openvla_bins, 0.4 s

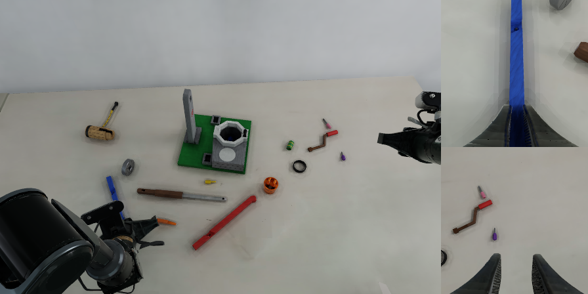R 387 -14 607, 10 -13 99, 99 15 -9, 28. L -240 188 716, -31 -13 94, 90 -35 24, 11. Camera 714, 0 -56 -83

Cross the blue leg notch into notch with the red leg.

100 127 130 122 105 143 72 135 106 99 138 133 118 0
